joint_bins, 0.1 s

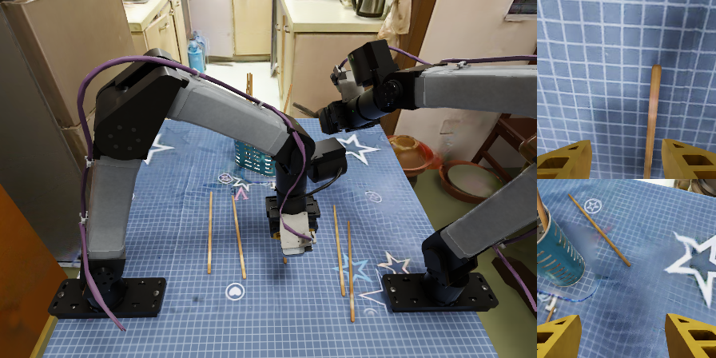R joints 28 73 53 -23 6 6, 335 -155 192, 69 24 -68, 33 -94 0, 49. L joints -70 112 78 -52 2 107, 123 -41 46, -1 -7 -100, -5 100 -7, 41. Camera -319 21 582, 76 -2 -65, -2 -100 0

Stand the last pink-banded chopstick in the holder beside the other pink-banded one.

128 128 128 128 128 128 135 128 128 128 128 128 128 110
